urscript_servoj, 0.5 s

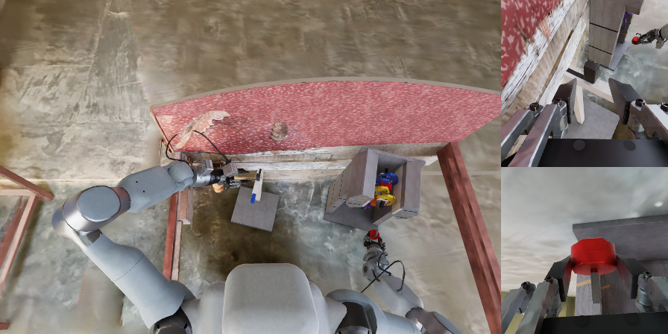R joints -89 29 7 83 -103 -10 -24, 323 -586 83, 63 -35 -70, 42 91 -7, 48. L joints 113 55 -49 -103 -98 -17 27, 489 31 469, 21 -79 -57, -97 -26 0, 38. Camera 53 30 1549, 40 -1 -91, -1 -100 0
servoj([-1.5585, 0.5065, 0.1167, 1.4565, -1.8024, -0.1684, -0.4190]) # right
rq_move(133) # right
servoj([1.9783, 0.9552, -0.8467, -1.8057, -1.7027, -0.3035, 0.4795]) # left
rq_move(161) # left

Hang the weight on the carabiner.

servoj([-1.4081, 0.5618, 0.0636, 1.4733, -1.8845, -0.0685, -0.4682]) # right
rq_move(242) # right
rq_move(164) # left
